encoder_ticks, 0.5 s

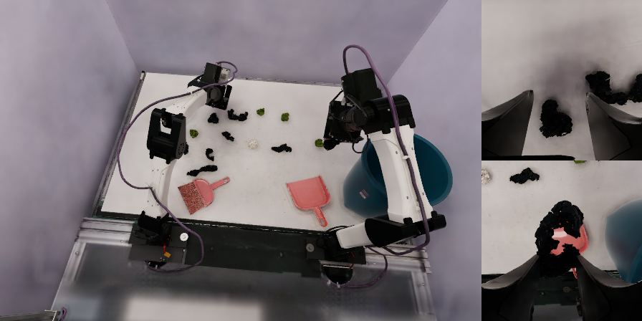R joints 19 85 109 -86 9 22, 272 -226 309, 50 0 -87, -8 -100 -5, 37. L joints -15 136 114 -29 0 -1, 567 166 54, 60 -14 -78, -23 -97 0, 58. Camera -161 19 947, 46 3 -89, 8 -100 1
2267,3012,3289,1071,2151,2298,37,1879,3594,3343,1714,2048,2039,58

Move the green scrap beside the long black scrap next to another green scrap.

2142,2929,3262,1073,2135,2231,35,1780,3596,3388,1753,1948,1949,58
